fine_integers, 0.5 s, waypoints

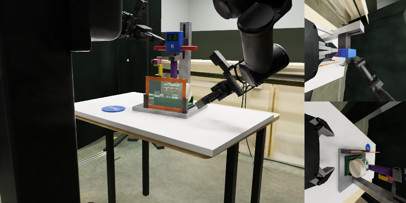R 278 -217 61, -14 78 -61, 98 18 0, 99. L 325 16 289, 20 -90 -39, -98 -21 -1, 0. Camera -553 -718 276, 73 65 -21, 67 -75 0
27776,-21718,6051,-14991,-17905,-7347,9863,32512,1588,28855,16838,-13727,11243,0

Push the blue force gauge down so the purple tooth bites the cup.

27791,-21697,6043,-14993,-17898,-7349,9808,31911,1838,32605,17036,-13810,10879,0
